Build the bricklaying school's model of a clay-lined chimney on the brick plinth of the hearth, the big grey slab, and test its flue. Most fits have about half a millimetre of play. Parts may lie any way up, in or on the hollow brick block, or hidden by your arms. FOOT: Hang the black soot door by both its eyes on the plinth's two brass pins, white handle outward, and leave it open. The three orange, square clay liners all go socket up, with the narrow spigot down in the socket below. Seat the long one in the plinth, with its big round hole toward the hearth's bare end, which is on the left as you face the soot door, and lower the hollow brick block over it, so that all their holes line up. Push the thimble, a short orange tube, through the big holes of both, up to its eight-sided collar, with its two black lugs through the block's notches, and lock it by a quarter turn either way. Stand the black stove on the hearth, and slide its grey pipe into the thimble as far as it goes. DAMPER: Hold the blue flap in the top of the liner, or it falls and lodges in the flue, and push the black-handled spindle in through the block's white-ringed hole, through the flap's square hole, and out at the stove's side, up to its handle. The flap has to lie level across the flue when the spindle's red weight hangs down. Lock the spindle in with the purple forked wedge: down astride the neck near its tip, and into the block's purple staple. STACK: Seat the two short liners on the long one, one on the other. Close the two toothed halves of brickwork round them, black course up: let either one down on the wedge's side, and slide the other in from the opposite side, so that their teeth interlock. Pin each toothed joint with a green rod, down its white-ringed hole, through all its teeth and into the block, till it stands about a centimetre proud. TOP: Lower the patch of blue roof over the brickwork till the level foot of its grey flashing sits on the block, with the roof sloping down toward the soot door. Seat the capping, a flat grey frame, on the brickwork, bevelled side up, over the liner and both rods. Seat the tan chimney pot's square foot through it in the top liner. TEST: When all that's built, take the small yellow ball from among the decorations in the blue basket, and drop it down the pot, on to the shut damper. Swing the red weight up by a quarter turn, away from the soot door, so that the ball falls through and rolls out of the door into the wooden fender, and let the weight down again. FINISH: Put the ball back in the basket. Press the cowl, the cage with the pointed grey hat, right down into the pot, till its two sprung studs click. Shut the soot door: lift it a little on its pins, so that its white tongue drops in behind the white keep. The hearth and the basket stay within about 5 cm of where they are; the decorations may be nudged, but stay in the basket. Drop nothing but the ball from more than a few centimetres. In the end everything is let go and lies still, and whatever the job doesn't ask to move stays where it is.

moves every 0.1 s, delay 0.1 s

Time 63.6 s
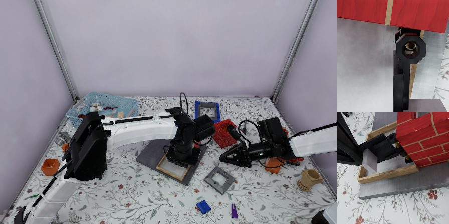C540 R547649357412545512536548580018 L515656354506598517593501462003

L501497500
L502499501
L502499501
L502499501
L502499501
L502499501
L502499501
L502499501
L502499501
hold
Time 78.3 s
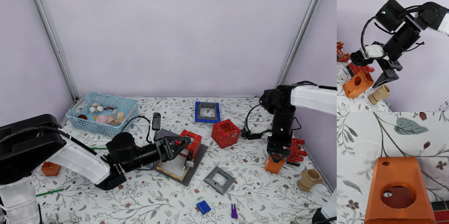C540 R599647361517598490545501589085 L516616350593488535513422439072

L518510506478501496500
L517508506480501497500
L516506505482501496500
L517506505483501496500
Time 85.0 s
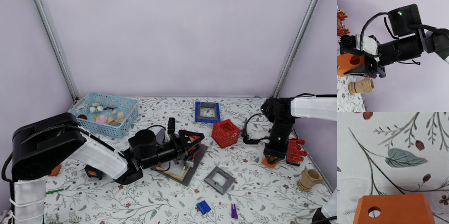C540 R597658364507600498548498588048 L527621355593497536507403475072

R466469534521505515490
R472471531519505513490
R467466534522504515490
R464463535523504517490
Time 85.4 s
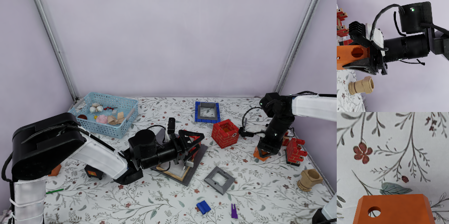C540 R591654369498599510551493585048 L527621355593497536507403475072

R458460536524503520490
R455458536525503522490
R455458533525502523490
R455459531524501524490
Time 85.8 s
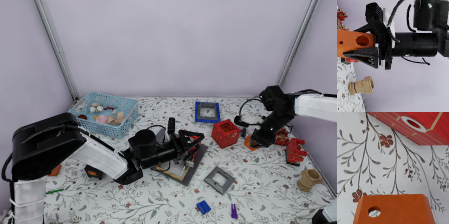C540 R582647376484595527555486583048 L527621355593497536507403475072

R454459527523500524490
R453457526523499525490
R453455523524498526490
R453452521524496527490
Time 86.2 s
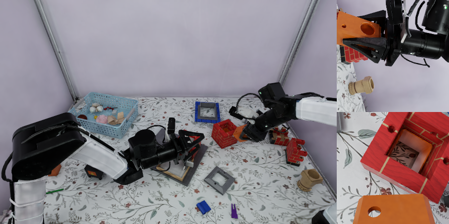C540 R572642382468586541557484580048 L527621355593497536507403475072

R453449519524495527490
R452446517525494528490
R452445512525492528490
R453444508525491529490
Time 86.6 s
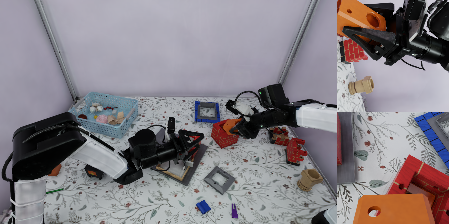C540 R561636384451571550558483580048 L527621355593497536507403475072

R455443503525489529490
R457442499525488529490
R459443492525487528490
R461442487525486528490
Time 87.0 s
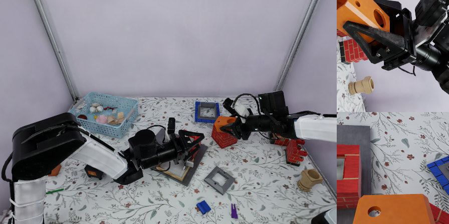C540 R552632383434552554555484582048 L527621355593497536507403475072

R464444481524485527490
R468445477524485526490
R472449472523485525490
R476451469523485523490
